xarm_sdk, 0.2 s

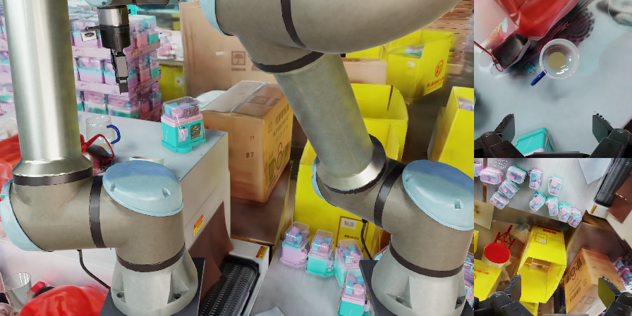R 378 -293 957, 49 -1 -87, 1 100 -1, 87. L 571 420 720, 0 0 -100, 93 38 0, 88. Camera -564 69 1079, 89 2 -45, 3 -100 0
right.set_servo_cartesian([377.6, -293.4, 957.5, -179.6, 29.2, 179.4])
right.set_gripper_position(849)
left.set_servo_cartesian([571.2, 420.3, 719.8, 180.0, -0.2, 112.3])
left.set_gripper_position(850)

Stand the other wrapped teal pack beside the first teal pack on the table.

left.set_servo_cartesian([585.3, 349.1, 715.4, 179.9, -0.1, 122.8])
